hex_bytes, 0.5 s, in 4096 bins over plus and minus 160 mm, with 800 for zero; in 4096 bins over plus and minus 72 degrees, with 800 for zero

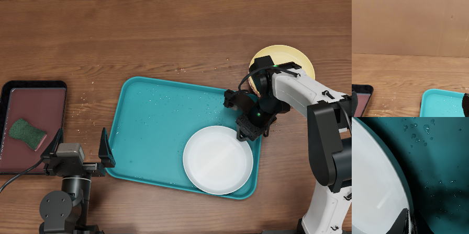R 154 893 249, -32 90 -31, 66 44 60, 5. L -220 713 208, 0 5 100, 100 -3 0, 94. Camera 918, -2 95 33, 100 2 0

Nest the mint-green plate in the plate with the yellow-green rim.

8197AE4167EC8978B2FFF800800800800800800004
